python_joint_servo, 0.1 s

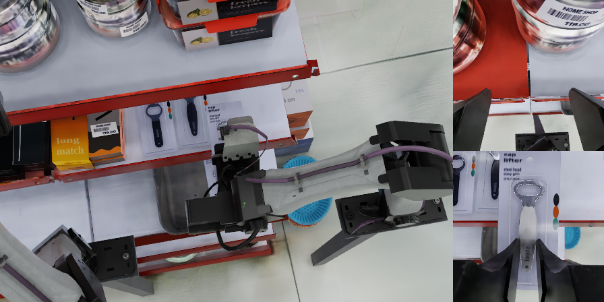R joints 88 98 64 -51 58 87, 138 -10 410, 85 0 -52, -1 -100 -2, 18. L joints 32 65 115 -87 28 20, 187 349 733, 85 -1 -53, -3 -100 -2, 87. Camera -152 52 1430, 28 -5 -96, -18 -98 0
right.servo_j([1.534, 1.716, 1.113, -0.899, 1.017, 1.517])
right.gripper.move(0.018)
left.servo_j([0.563, 1.126, 2.008, -1.527, 0.481, 0.356])
left.gripper.move(0.087)

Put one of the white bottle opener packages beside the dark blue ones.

right.servo_j([1.420, 1.701, 1.081, -0.663, 0.989, 1.266])
right.gripper.move(0.000)
